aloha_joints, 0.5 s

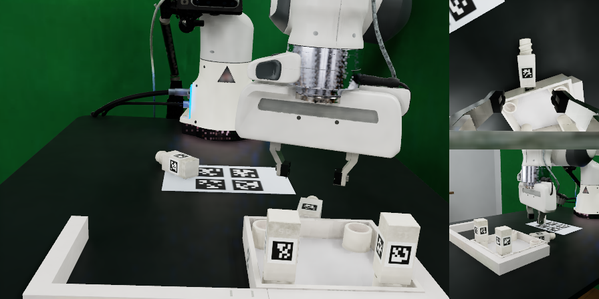R joints 24 21 -14 -138 12 159 67, 489 67 86, -1 0 -100, 40 92 0, 58. Camera 1087 -109 289, -95 10 -28, 9 99 5
[0.415, 0.364, -0.247, -2.405, 0.214, 2.783, 1.164, 0.73]

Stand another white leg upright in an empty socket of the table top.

[0.389, 0.366, -0.215, -2.420, 0.213, 2.809, 1.100, 0.74]
